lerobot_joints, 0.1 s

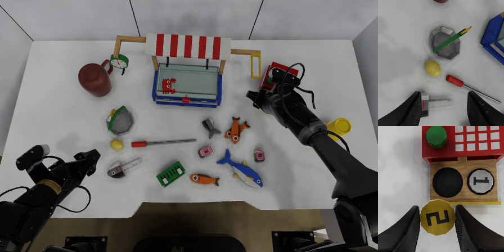R joints 14 105 -70 -21 34 54, 434 -243 60, 47 -7 -88, -39 -91 -13, 34. L joints -14 49 -39 0 43 -46, 239 248 167, 61 -17 -77, 36 -81 46, 44. Camera 127 2 757, 31 -1 -95, -2 -100 0
{"right_j1.pos": 13.7, "right_j2.pos": 104.8, "right_j3.pos": -69.7, "right_j4.pos": -21.4, "right_j5.pos": 34.1, "right_j6.pos": 54.5, "right_grip.pos": 34, "left_j1.pos": -14.4, "left_j2.pos": 49.4, "left_j3.pos": -39.1, "left_j4.pos": 0.3, "left_j5.pos": 43.5, "left_j6.pos": -45.9, "left_grip.pos": 44}

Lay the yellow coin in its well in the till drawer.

{"right_j1.pos": 12.3, "right_j2.pos": 110.2, "right_j3.pos": -77.6, "right_j4.pos": -20.4, "right_j5.pos": 40.8, "right_j6.pos": 50.7, "right_grip.pos": 28, "left_j1.pos": -13.0, "left_j2.pos": 46.4, "left_j3.pos": -36.5, "left_j4.pos": 3.5, "left_j5.pos": 40.3, "left_j6.pos": -43.9, "left_grip.pos": 45}
